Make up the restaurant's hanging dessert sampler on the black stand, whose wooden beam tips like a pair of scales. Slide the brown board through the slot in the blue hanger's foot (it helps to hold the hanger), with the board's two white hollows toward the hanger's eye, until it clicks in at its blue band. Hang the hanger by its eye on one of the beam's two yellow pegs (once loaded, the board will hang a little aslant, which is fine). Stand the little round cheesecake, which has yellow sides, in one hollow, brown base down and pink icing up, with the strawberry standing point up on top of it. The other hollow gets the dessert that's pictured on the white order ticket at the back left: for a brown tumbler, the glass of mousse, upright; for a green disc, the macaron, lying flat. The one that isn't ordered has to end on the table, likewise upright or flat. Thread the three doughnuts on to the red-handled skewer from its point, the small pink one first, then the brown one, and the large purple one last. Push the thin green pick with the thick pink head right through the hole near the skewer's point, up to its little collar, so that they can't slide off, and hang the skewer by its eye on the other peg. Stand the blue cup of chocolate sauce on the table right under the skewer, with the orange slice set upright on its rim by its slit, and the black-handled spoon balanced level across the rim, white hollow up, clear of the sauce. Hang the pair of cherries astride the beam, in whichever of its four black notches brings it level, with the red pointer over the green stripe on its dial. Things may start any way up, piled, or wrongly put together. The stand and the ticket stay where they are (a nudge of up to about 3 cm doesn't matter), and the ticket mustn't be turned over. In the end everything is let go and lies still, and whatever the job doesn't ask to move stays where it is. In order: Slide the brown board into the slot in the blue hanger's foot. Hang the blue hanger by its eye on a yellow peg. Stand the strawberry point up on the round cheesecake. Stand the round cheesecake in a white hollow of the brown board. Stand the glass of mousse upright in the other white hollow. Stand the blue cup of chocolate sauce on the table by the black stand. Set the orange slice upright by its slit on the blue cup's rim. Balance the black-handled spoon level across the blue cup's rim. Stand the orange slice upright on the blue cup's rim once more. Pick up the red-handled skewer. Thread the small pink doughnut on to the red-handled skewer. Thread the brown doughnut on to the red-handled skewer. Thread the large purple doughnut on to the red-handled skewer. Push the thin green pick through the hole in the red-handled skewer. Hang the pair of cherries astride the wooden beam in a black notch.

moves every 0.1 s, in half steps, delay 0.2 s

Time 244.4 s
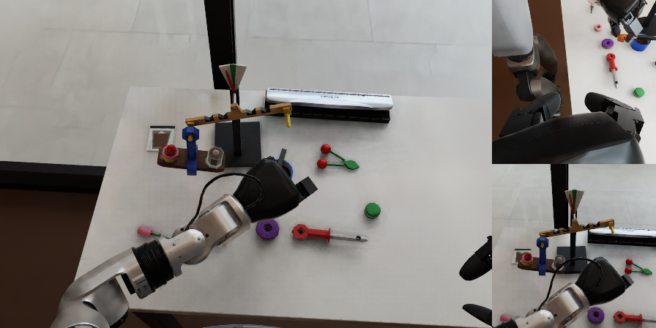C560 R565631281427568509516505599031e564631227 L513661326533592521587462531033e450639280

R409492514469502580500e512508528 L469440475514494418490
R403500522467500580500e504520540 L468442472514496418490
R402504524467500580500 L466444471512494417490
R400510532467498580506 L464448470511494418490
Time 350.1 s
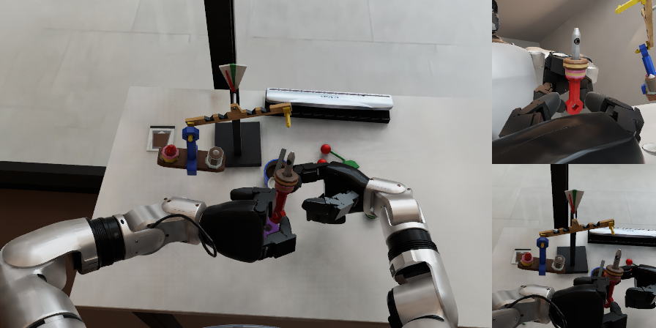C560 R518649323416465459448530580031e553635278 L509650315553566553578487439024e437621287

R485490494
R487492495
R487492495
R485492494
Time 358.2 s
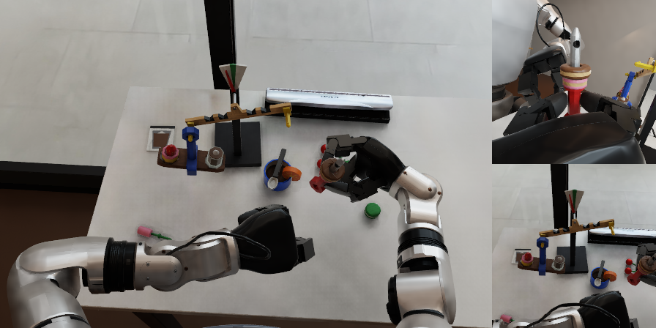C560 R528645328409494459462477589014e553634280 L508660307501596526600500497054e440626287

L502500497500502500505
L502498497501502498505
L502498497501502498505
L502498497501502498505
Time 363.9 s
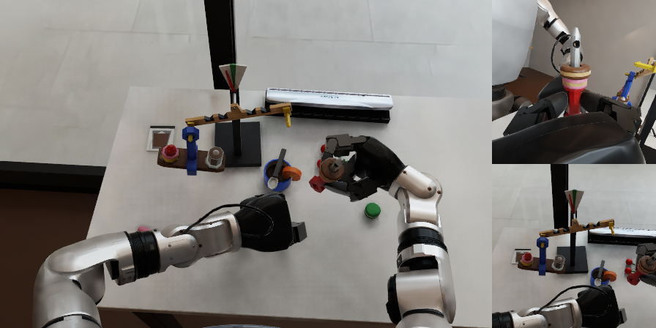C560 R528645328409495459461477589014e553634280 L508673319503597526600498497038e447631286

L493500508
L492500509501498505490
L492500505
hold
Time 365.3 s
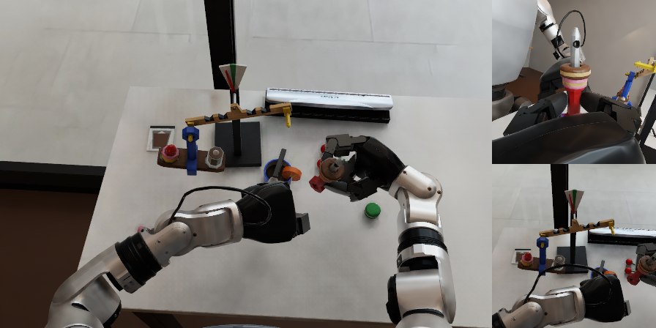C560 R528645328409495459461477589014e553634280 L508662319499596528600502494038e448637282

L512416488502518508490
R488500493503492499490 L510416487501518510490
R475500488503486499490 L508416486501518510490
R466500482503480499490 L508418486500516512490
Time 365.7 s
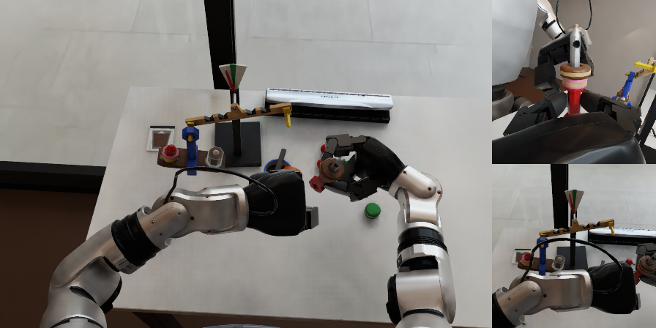C560 R528645328409495459461476589014e553634280 L510650318497595531599508486038e448631288

R463500480503478499490 L508418486500516512490
R459502478501476498490 L508418486501516510490
R457500479501476498490 L507420488499516509490
R470500487501484498490 L504448493497510505490
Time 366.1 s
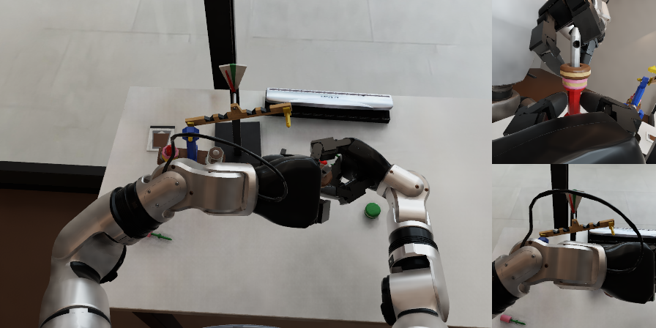C560 R522645325414496449452475584014e551635281 L512635316493594534596516476038e451622294

R473500487501484498490 L503454495497506505490
R471500486503484499490 L504456498499506506490
R468500483503482499490 L505448499500508504490
R473498487503484499490 L504458498498506503490
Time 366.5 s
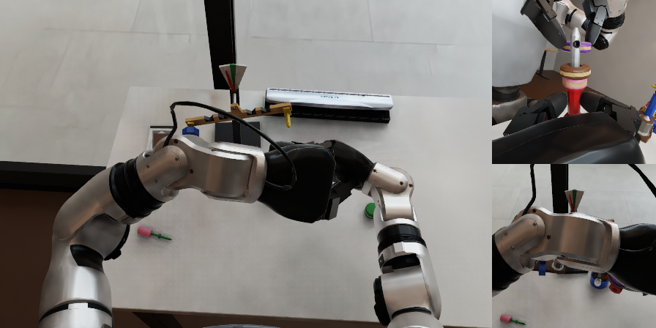C560 R517645323420496440443475578014e549635281 L513625314491593536593521469037e454613297

R480500491501488498490 L503468499496504502490
R482500492501488498490 L502480501
R482500492501488498490 L499488502497502501490
R482500492501490498490 L498494503
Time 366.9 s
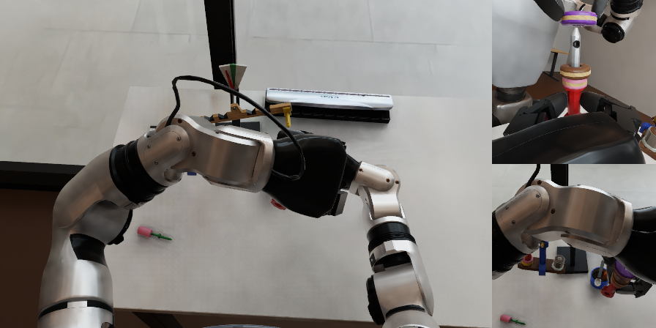C560 R512644320425497433436474572014e547635282 L514619313490592537590525465037e456607299

R483502490500492500490 L498492503
R483500490502490501490 L500492504500500500490
R482502492500490500490 L500492504
R490502494500494500490 L499494506
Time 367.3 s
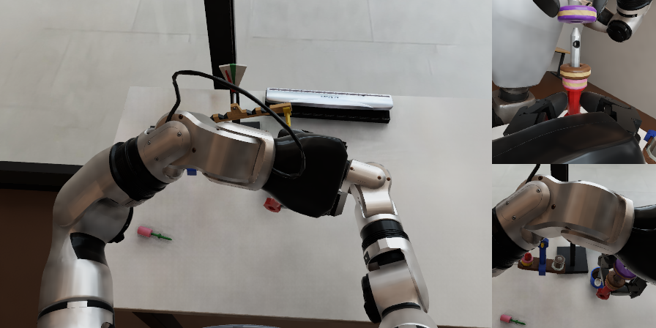C560 R510644319429498429432473568014e546635283 L514618313489592537589525463037e456607299

R495502497 L500494504
L500494504
L500494504
L500494504
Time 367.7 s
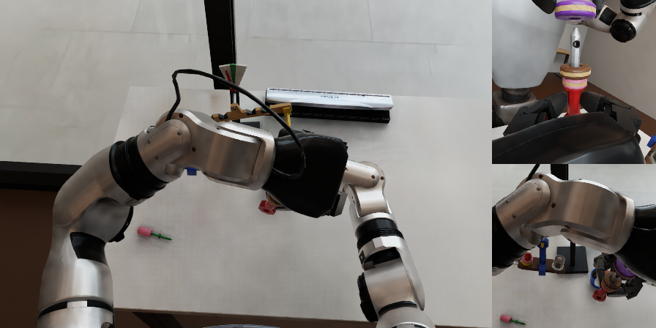C560 R508644318432498427430473566014e545635283 L514618313489592538589526462037e456606299

L500494504
L498496503
hold
hold
hold
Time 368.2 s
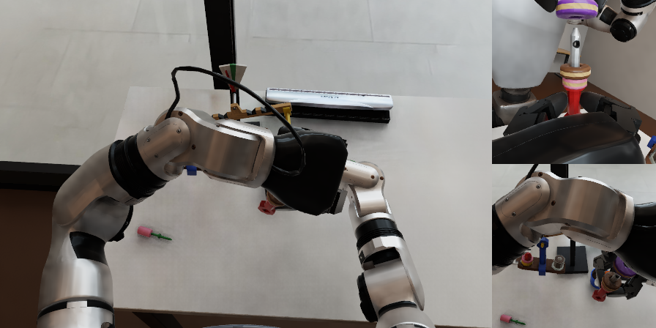C560 R508644318432498427430473566014e545635283 L514618313489592537589526463037e456606299

hold
L501504503
L501510503
L500516504
L499518506
L498520503
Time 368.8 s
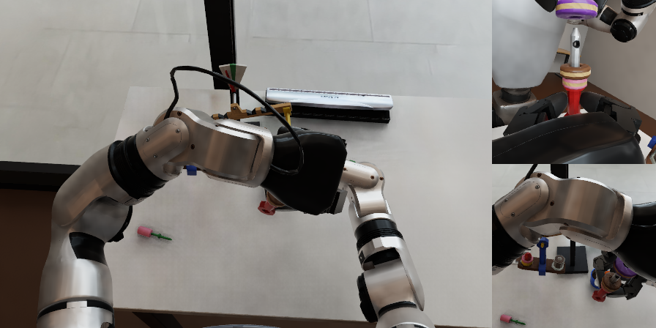C560 R508644318432498427430473566014e545635283 L514618313490593537589525463037e456606299

L496520502
L497520501
L497518501
L496518502
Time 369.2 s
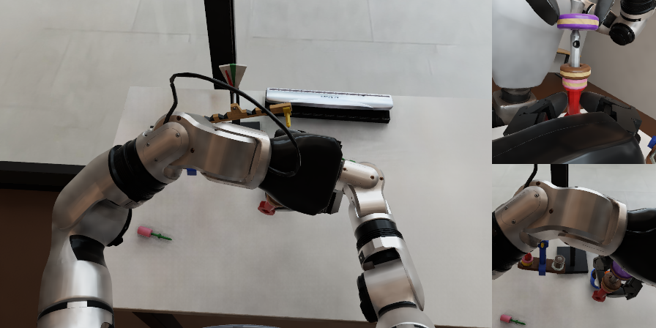C560 R508644318432498427430473566014e545635283 L513621314490593536590524463037e455608299

L496520502
L495520504
L496518502
L496518502
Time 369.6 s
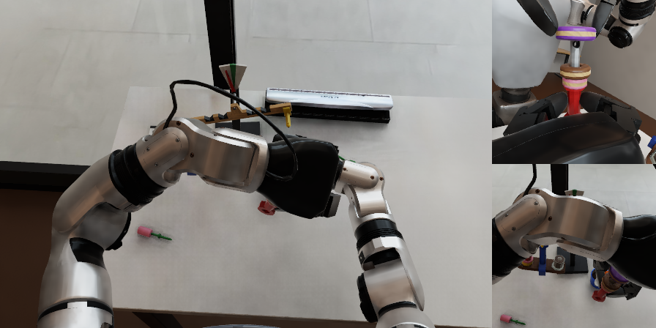C560 R508644318432498427430473566014e545635283 L513623314490593536590524463037e455610298

L495520501
L494520503
L496518502
L497512501
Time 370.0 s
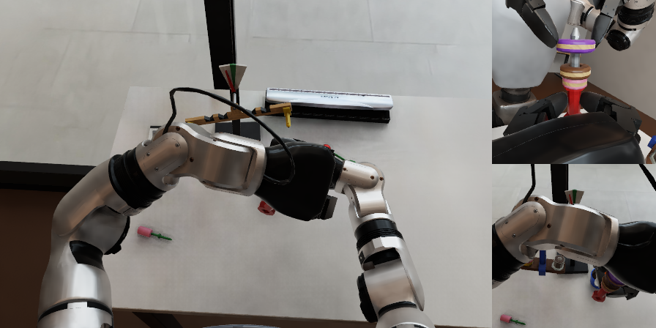C560 R508644318432498427430473566014e545635283 L512626315490593536590524463037e454612298

L497508501
L498506499
L500506500
L500504500
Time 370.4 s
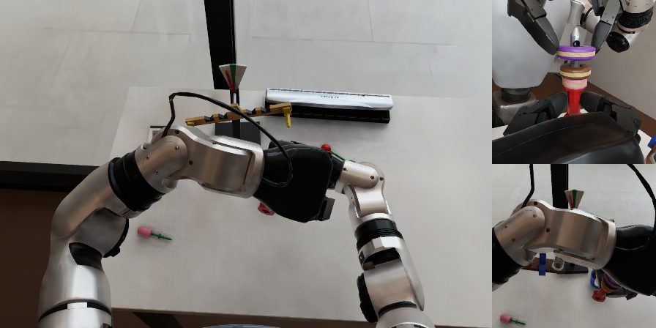C560 R508644318432498427430473566014e545635283 L512627315490593537590524463037e453613298

L500504500
L500504500
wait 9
L500500500498500499522
L498500499498500499522
L500500500500500500518
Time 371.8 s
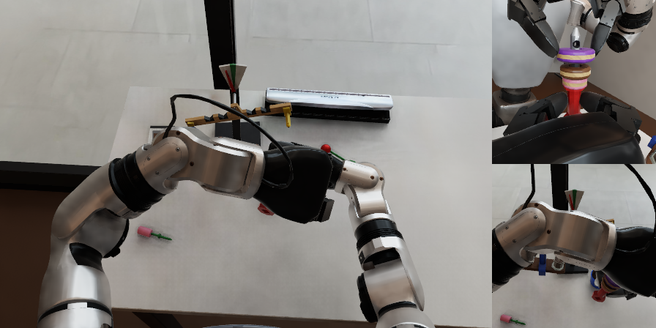C560 R508644318432498427430473566014e545635283 L512628315490592537590525463037e453613298

L500500500500500500512
L500498500500500500509
L500498500500500500508
L500498500500500500507
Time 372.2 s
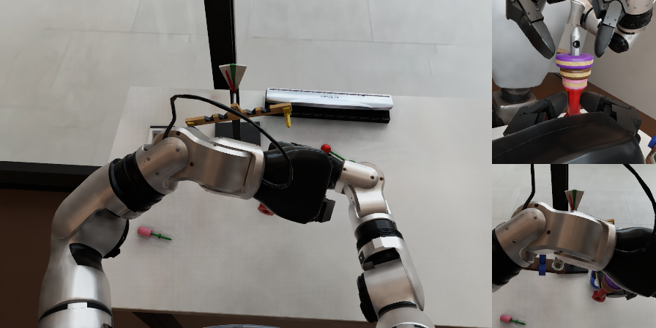C560 R508644318432498427430473566014e545635283 L512628315489592537590525463046e453613297

L500498500500500500506
L500498500500500500505
L500498500500500500505
L500498500500500500505
L500498500500500500505
L500500500500500500505
L500500500500500500505
L500500500500500500505
L502478492500500500505
L504454481500500500505
L493452480498484499505
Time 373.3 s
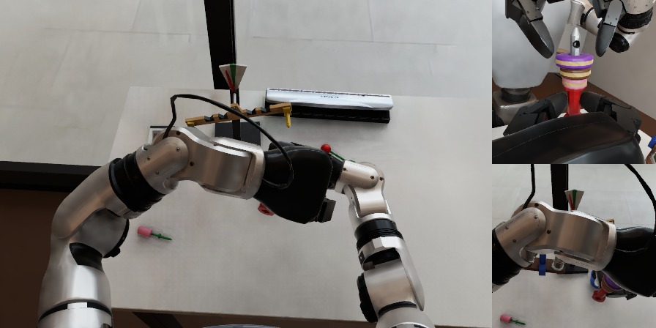C560 R508644318432498427430473566014e545635283 L512628315489592537589525463048e453613298

L480462483498466499505
R510498503515502483490 L482480492498470499505
R519498504530506464490 L491492495498484499505
R527496505541508450490 L497500501498496499505
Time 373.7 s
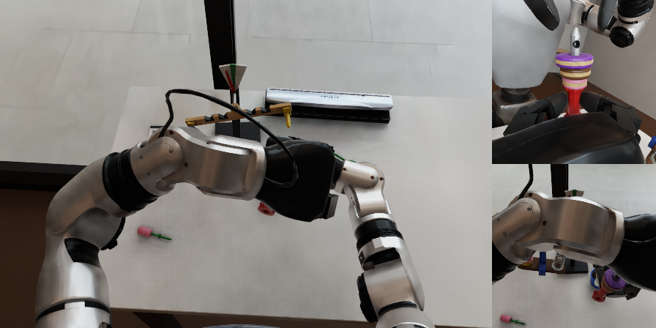C560 R508644318432499427430473566014e546635282 L510621312484592536592527473048e453609298

R526496504546510446490 L499500502498498499505
R526494506547510444490 L499500502498498499505
R526494506549510445490 L499500502498498499505
R528494507549512445490 L499500502499498497505
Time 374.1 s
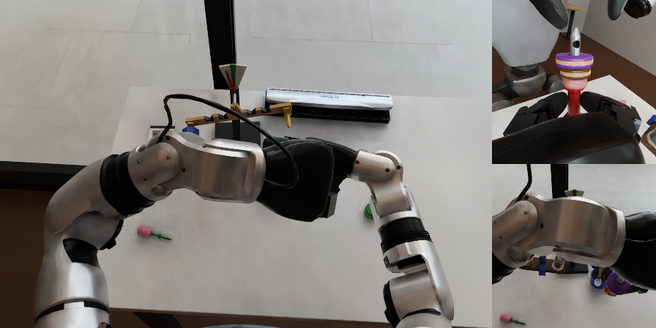C560 R513644319434535434426479564014e553634280 L510620312483592535593526476048e453609298

R530496508550512443490 L498500503499498497505
R529494510548512447490 L477510507500468500505
R529494510543512451490 L454518510499440502505
R521496508527510470490 L439526513502418501505
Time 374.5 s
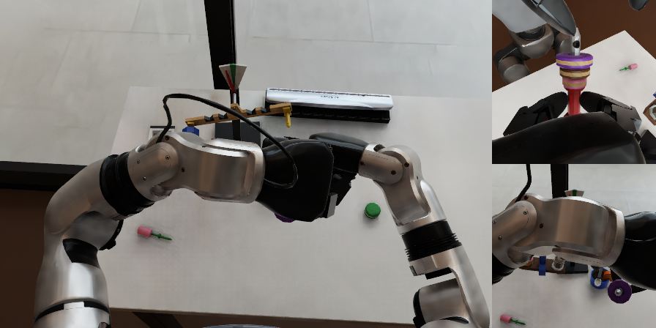C560 R518643320449572453423486562014e561631276 L509620312483592534594526477048e452610298

R512498507513508487490 L436528514504414500505
R508498507504506498490 L432536513508412498505
R508498507 L428542516509412496505
R508498507 L423554517514412492500
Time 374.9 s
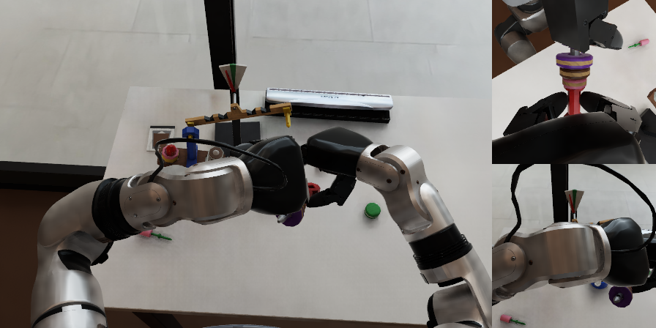C560 R520643320462586466422490562014e563629275 L499625313467592523594529519048e449616295

R509498505 L420562518519414491500
R509498505 L414576517524418486496
R508498507 L413582518526422483500
R508498507 L415588518527432478488
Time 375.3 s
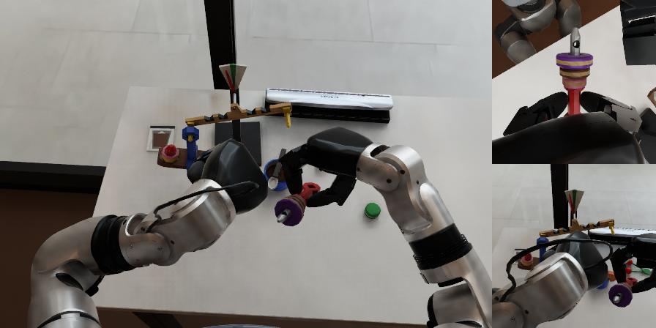C560 R520643320462586466422490562014e563629275 L487635315462592509576526560048e445625290

R508498507 L422588522530442476489
R508498507 L433574519527454481486
R508498507 L446558517525464485491e486518452
R508498507 L470526512517480491494e492504482
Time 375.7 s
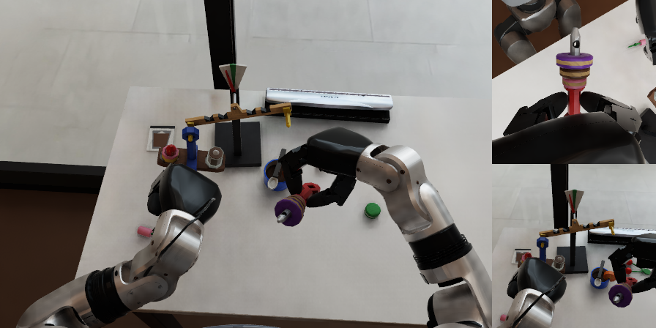C560 R520643320462586466422490562014e564629275 L471654317471596503542510590040e439638273

R509498505 L486512504509492496500
R507498504
R505500503 L500502496
L500502496
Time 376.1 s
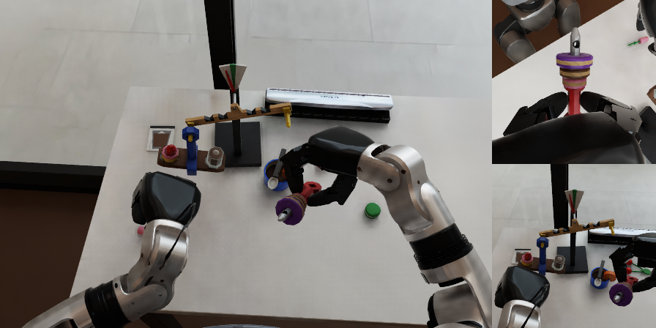C560 R520643320461586467423490563014e564629275 L466659319476597507530500595034e437640269

L500502496
L500502496
L500502496
L500502496
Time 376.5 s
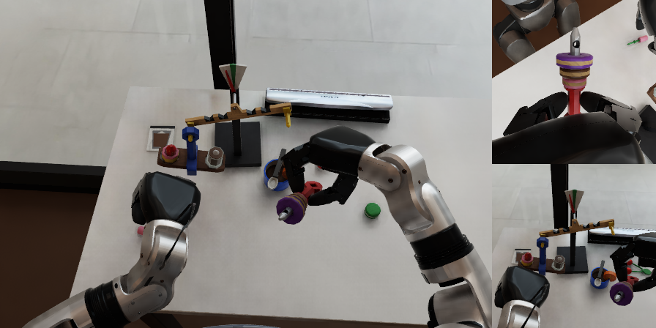C560 R521643321461586467423490564014e564629275 L466659319476597508530500595034e437640269

hold
hold
hold
hold
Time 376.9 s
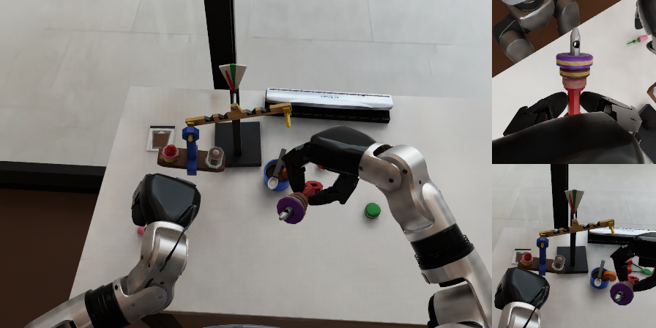C560 R521643321461586467424490564014e564629275 L465660319476597508531500595034e437640268

hold
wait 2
L481510501
L462520501
L450530503
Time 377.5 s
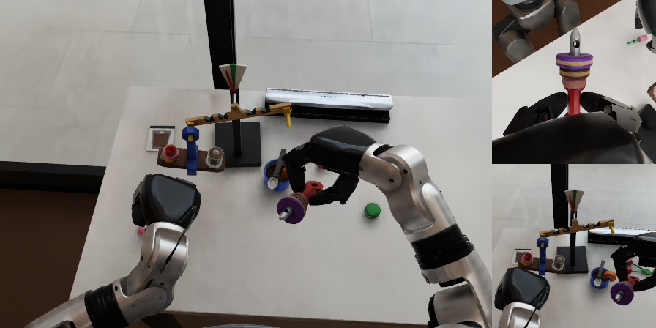C560 R521643321461586467424490564014e564629275 L465660318475597509531499595034e437640268

L453530505
L458526505
L470526503
L479526504
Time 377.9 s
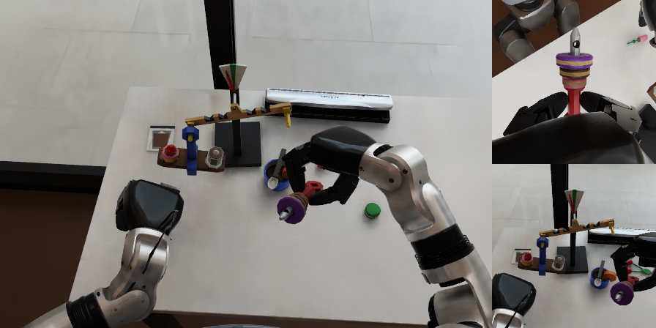C560 R521643321461586467424490564014e564629275 L458664318475596509532499595034e432638264

L485524503
L489516503
L494516503
L495516501
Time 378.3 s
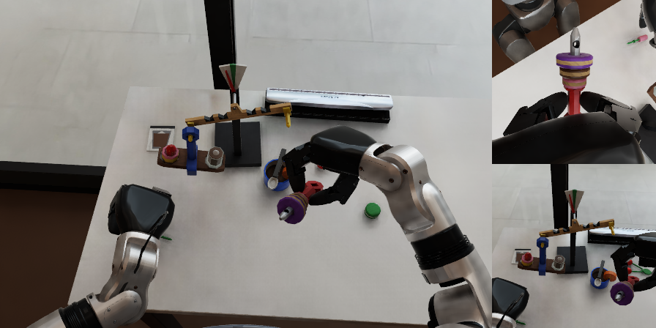C560 R521643321461586467424490564014e564629275 L454668319476597509532499595034e431637262

L495520501
L495520501
L496520500
L497514498
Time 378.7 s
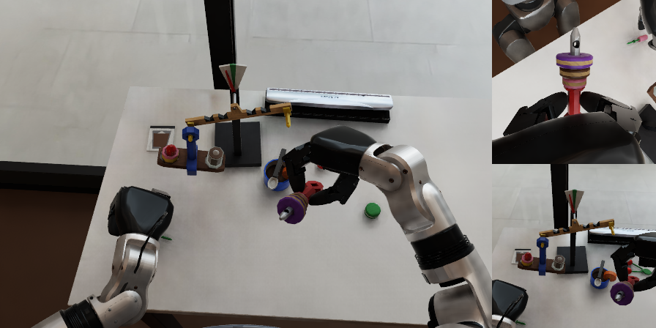C560 R521643321461586467424490564014e564629275 L454671319476597509532499595034e432638261

L498508499
L498506499
L498506499
L498504499
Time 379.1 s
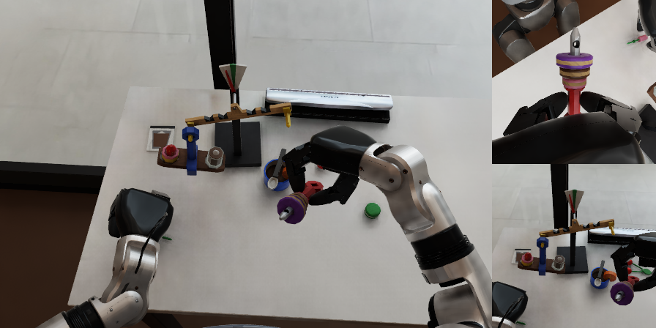C560 R521643321461586467424490564014e564629275 L453672319476597509531499595034e432638261

L498504499
L498504499
L498504499
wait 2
L500508500
L500512500
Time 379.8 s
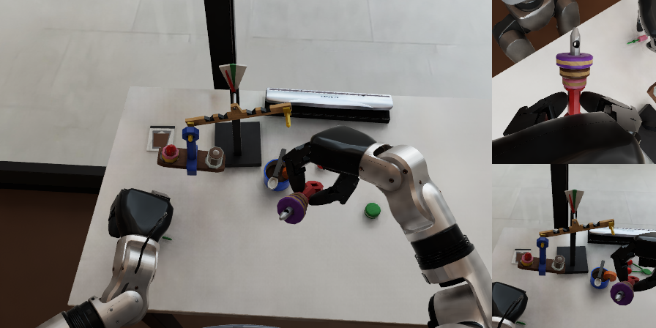C560 R521643321461586467424490564014e564629275 L453672319476597509531499595034e432639261

L500514500
L498514499
L501510498
L500500500
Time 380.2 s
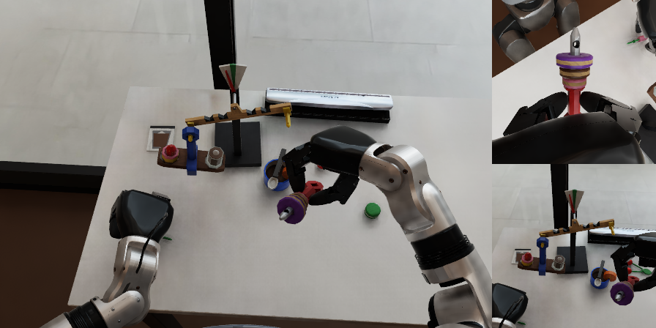C560 R521643321461586467424490564014e564629275 L453674319476597509531499595034e433639261

L500500500500500500500
L501500498
hold
L501500498500500500468
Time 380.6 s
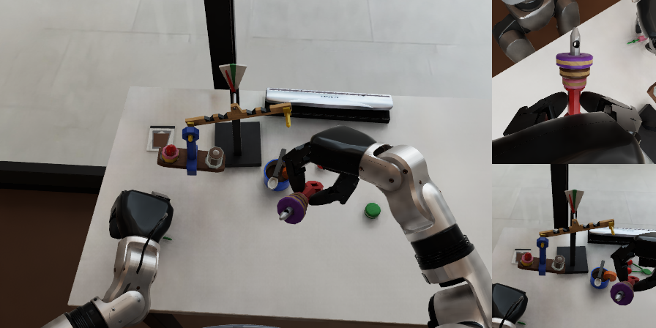C560 R521643321461586467424490564014e564629275 L453674319476597509530498595034e433639261

L501500498500500500468
L500498500500500500478
L500498500500500500492
L500498500500500500492
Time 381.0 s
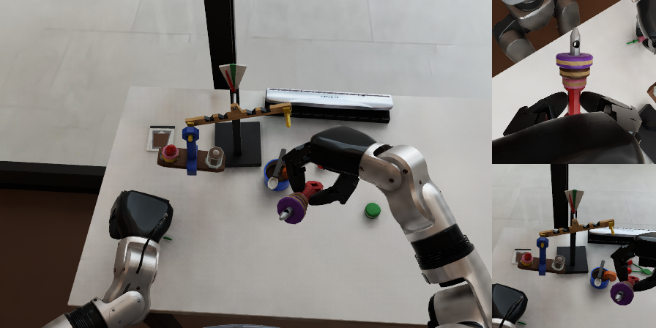C560 R521643321461586467424490564014e564629275 L453674319476597509530499595012e433639261

L500498500500500500492
hold
hold
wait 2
R500500500502502501490 L502474501
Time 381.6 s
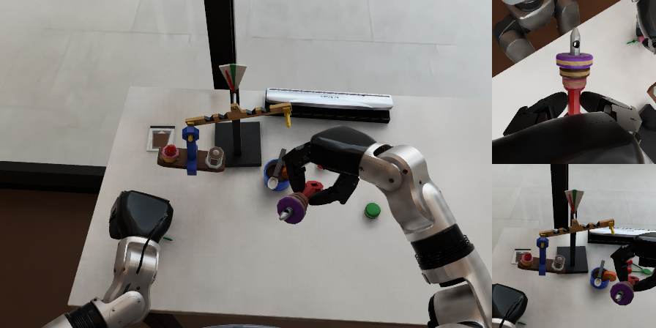C560 R521643321461586467424490564014e564629275 L453674319476597509530499595012e433639261

R499500502503502502490 L503448499502502501492
L527428502517522498492
L550422502532538498492
L572424500544554496492
L584426499549562496492
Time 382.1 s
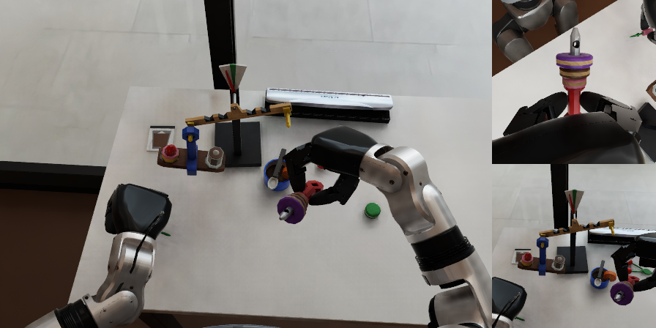C560 R521643321460586468424489565014e564629274 L454667319476597511533497594012e430637261

L588428496550566497492
L591428495551568495492
L589430494551568495492
L591430495551568495492
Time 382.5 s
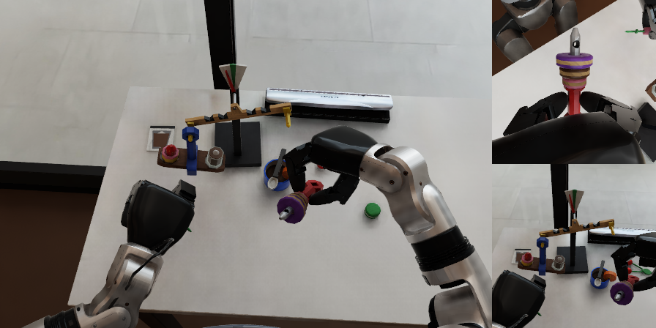C560 R521643321460586469424488564014e564629274 L468653320491587548565469570012e427633260

L588432496549568496492
L586434495549568496492
L584440496548566498492
L582442495546564497492
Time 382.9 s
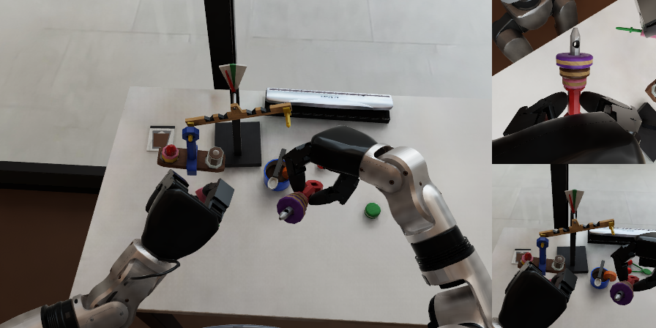C560 R521643321460586469424488564014e564629274 L483639319518567572584451525012e427631264

L584442496546564497492
L581442497546564497492
L579442500545564499492
L578444502543564498492
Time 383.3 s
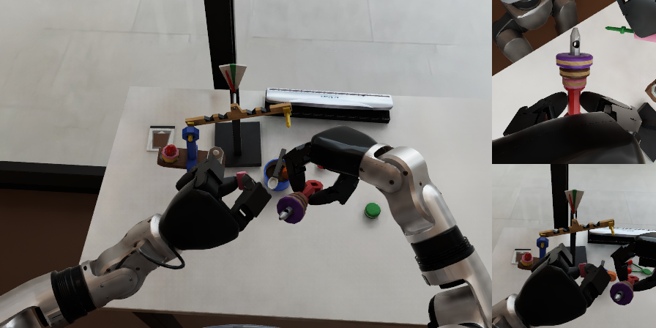C560 R521643321460586469424488564014e564629274 L496628319545545577584449480012e429629271

L558468497532550498492
L537492492522534499492
L514504496509516501492
L507500500504506500492
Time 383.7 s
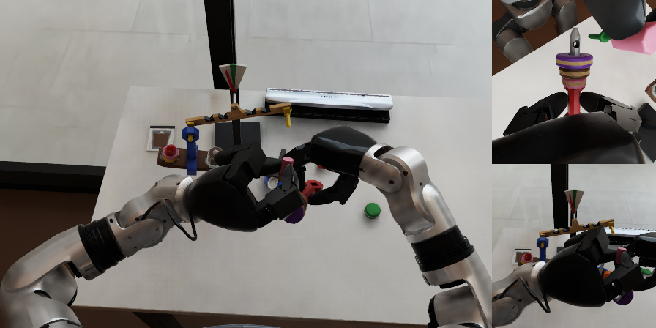C560 R521643321460586469424488564014e564629274 L511617317575522562565461435012e437626284

L502498504
L502496504
L502496504
L500496504
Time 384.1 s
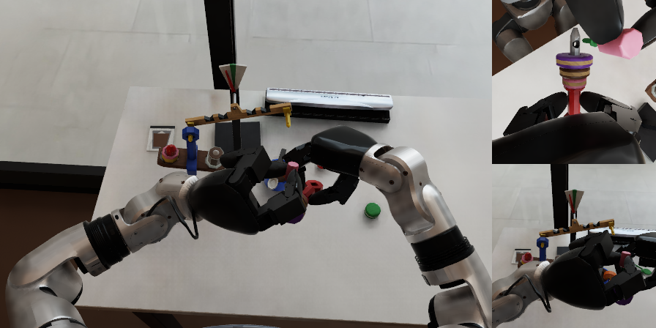C560 R521643321460586469424488564014e564629274 L512618317578521559562464431012e439627285

L500496504
L501496505
L501494505
L500496504
L500494504
L500494504
L500494504
L500496504
L500494504
L500496504
L500496504
L500496504
L500496504
L500496504
L501494503
L501496503
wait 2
